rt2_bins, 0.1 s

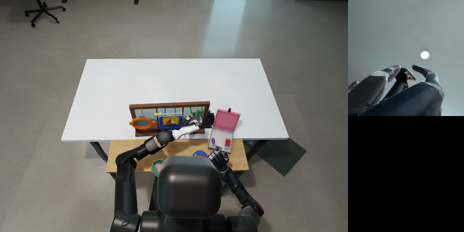R 371 -213 223, -11 -9 99, 73 67 15, 21, tips 1 92 167, 1 135 181, -12 97 120, -32 101 120, -51 103 118. L 552 -72 282, 92 -23 33, -24 -97 -1, 12, tips -13 113 154, -13 153 160, 5 116 106, 20 117 104, 41 119 104. Camera -81 41 1200, 56 1 -83, 3 -100 1

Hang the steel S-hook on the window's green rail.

0 128 128 128 128 128 128 179 128 128 128 128 128 128 128 128 128 128 128 128 128 128 128 128 128 127 128 128 128 255 128 128 128 128 128 128 128 128 128 128 128 128 128 128 128
